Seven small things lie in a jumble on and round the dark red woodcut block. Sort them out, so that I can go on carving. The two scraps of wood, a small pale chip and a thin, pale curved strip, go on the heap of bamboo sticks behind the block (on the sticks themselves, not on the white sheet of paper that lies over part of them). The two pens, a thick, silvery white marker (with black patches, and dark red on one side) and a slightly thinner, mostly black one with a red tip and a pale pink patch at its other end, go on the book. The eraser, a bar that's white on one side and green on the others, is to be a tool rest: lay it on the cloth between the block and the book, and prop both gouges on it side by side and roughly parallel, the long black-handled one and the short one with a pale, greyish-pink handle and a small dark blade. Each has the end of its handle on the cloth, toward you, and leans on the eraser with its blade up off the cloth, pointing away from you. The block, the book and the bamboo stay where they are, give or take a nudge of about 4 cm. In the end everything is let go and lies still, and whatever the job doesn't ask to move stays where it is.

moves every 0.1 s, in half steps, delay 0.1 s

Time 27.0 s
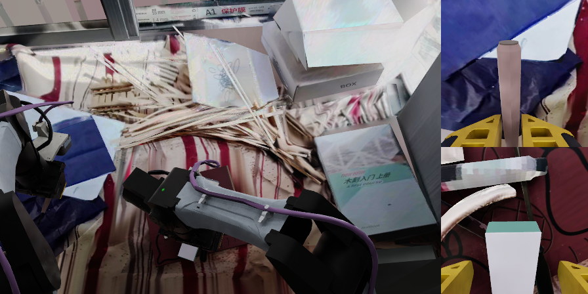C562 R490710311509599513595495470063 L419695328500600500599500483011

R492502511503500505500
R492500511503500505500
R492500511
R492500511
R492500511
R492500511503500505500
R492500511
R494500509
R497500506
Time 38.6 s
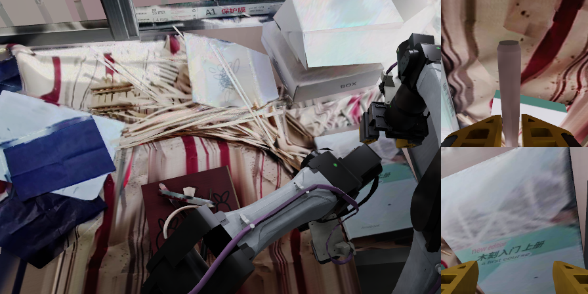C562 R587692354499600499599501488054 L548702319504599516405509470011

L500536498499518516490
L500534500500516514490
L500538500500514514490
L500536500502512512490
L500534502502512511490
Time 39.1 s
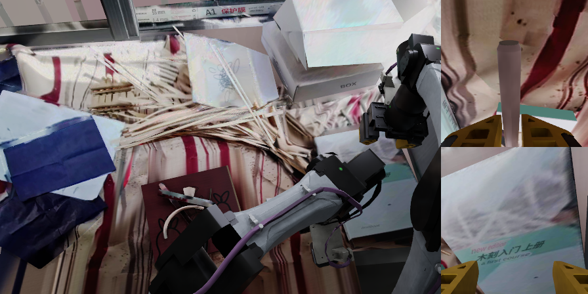C562 R587692354499600499599501488054 L549705318502599515403505477011

L500536502502508511490
L499540504503506509490
L497540504503506509490
L496544501502506511490
L496544501500504510490
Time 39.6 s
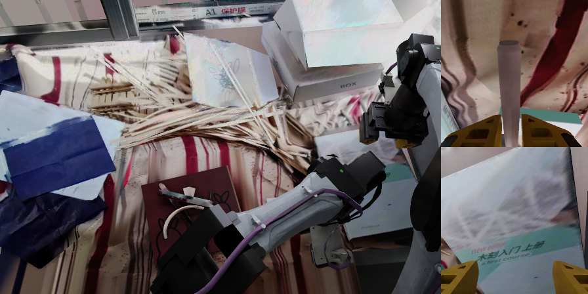C562 R587692354499600499599501488054 L549706318502599516402505480011

L496542501500504510490
L494538501500504510490
L494534501501504508490
L494532501501504508490
L494532499500504510490
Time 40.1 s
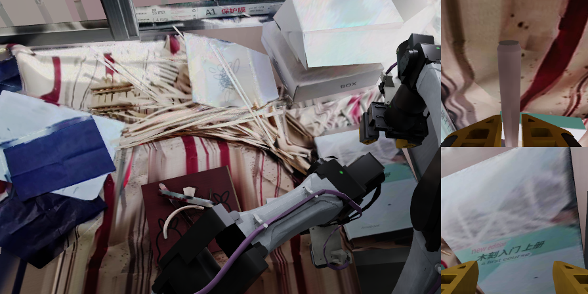C562 R587692354499600499599501488054 L549708318502599516402505480011

L494528501501504508490
L494528501501504508490
L494528501501504508490
L494528501500504510490
L494528501500504510490
L494526499501502508490
L496520499501502506490
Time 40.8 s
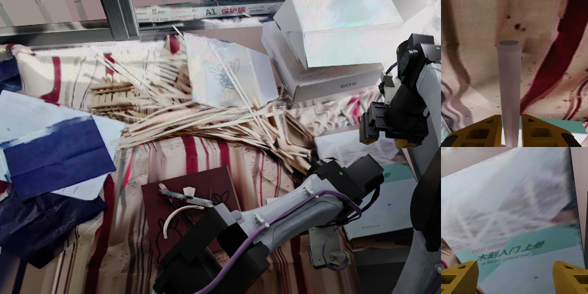C562 R587692354499600499599501488054 L549709318501599516402504481011

L498518500501502506490
L496518499501502506490
L496516499501502506490
L496516499501502506490
L496518499501502506490
L496516499501502506490
L496516499501502506490
L496516499501502506490
L496516499501502506490
L496516499501502506490
L496516499501502506490
L498514500
L498508502
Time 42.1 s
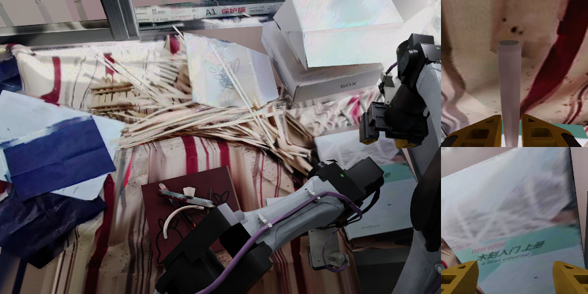C562 R587692354499600499599501488054 L549711318499599516402502481011

hold
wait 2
L500500502500500500514
L500500502500500500513
L500500500500500500511
L500500502
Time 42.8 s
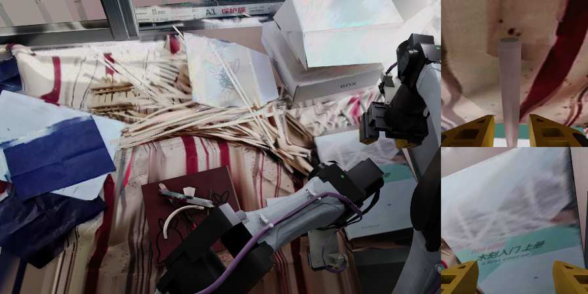C562 R587692354499600499599501488054 L548712318498599516402501482022

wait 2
L500480498
L501460494
L489442492502482498500
L475426490502468498500
L455426490503452496513
L444418493505444493513
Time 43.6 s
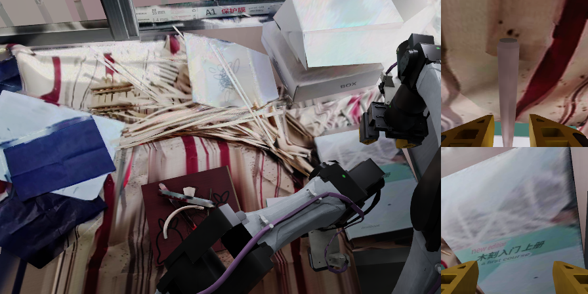C562 R587692354499600499599501488054 L547710317496599516403500476026

L434422493508440491507
L430434496507438493500
L427448502507436493500
L430454505509436493500
L432456505510436491500
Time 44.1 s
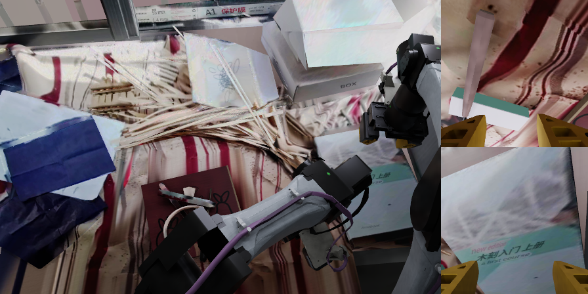C562 R587692354499600499599501488054 L537704316493598517415503447035

L440454506512436488500
L444452509514436486500
L447454511517436485500
L451454514517436485500
L453456514519436485500
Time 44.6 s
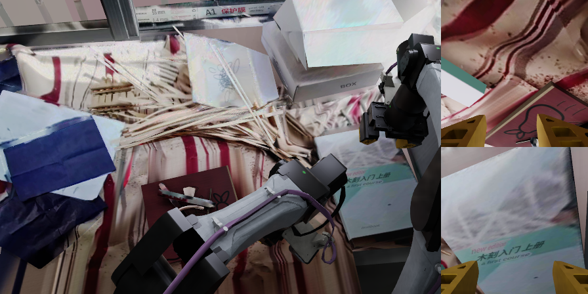C562 R587692354499600499599501488054 L525702315487598517438505422035

L453458514519436483500
L451460514519436483500
L453458514521438483500
L455458515521438483500
L455460515521438483500
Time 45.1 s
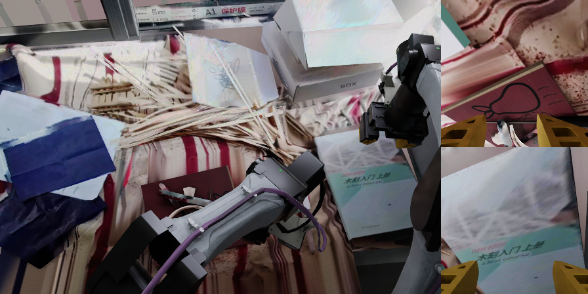C562 R587692354499600499599501488054 L516700316484597518468513406035

L453460514521436483500
L451462514523436484500
L451462514523436484500
L453462512525438484500
L453462514525438484500
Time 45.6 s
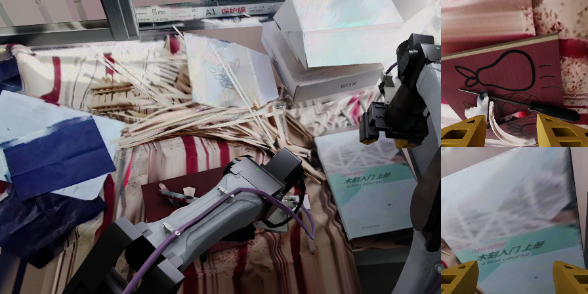C562 R587692354499600499599501488054 L506699316481596520502520402035

L451462514525438484500
L449462516525438482500
L449464516525438482500
L449464514527438482500
L449466514527438484500
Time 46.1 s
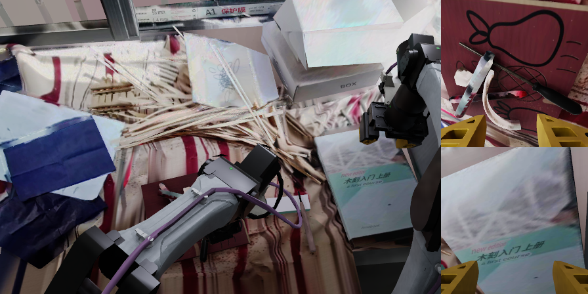C562 R587692354499600499599501488054 L496697316478595521535528410035

L447466513527440484500
L443468515529440485500
L441470514529440483500
L443474515529442485500
L446476517529446485500
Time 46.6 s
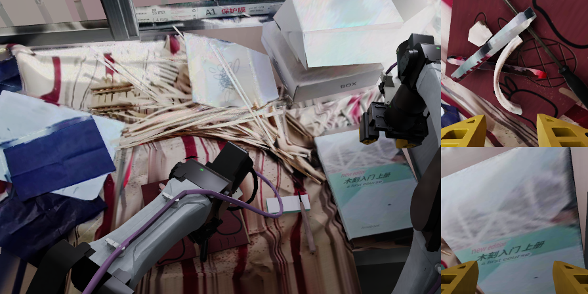C562 R587692354499600499599501488054 L485696316476594522563533430035

L465478516524460488500
L471482515524464488500
L475486516524468488500
L477484514522472489500
L483486517522476491500
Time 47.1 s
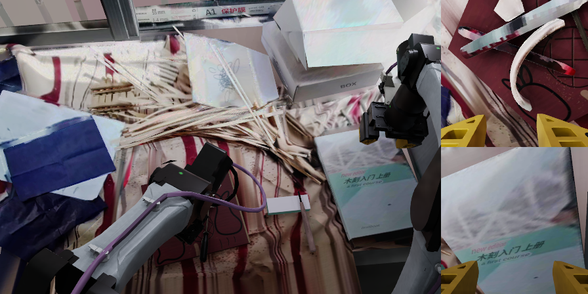C562 R587692354499600499599501488054 L478698316474594522577534446035

L489486518522478491500
L491488517520480491500
L491490517517482493500
L493490517517484493500
L495490515517488495500
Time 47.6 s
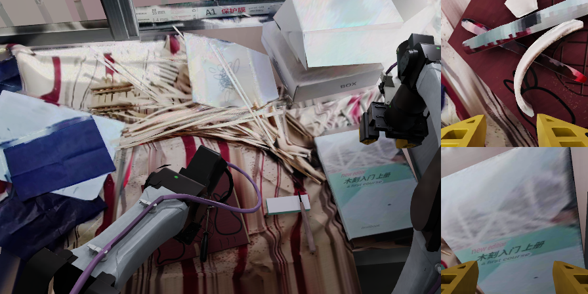C562 R587692354499600499599501488054 L477700316474594524581534453035

L494492513515488494500
L493492515513490496500
L495488515513490496500
L495486515513492496500
L494486513511492496500
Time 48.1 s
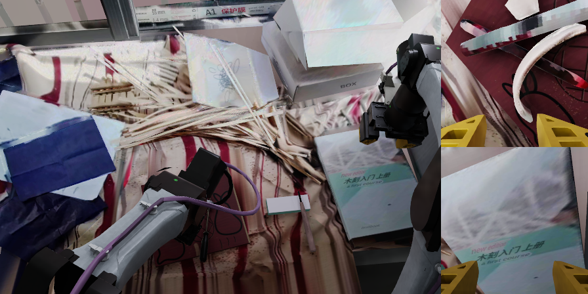C562 R587692354499600499599501488054 L477701317474593525582534455035

L494488511511492496500
L492486511511492498500
L494486511511492498500
L494486511511492498500
L494486511511492498500
L494486511511492498500
L494486511511492498500
L494486511511492496500
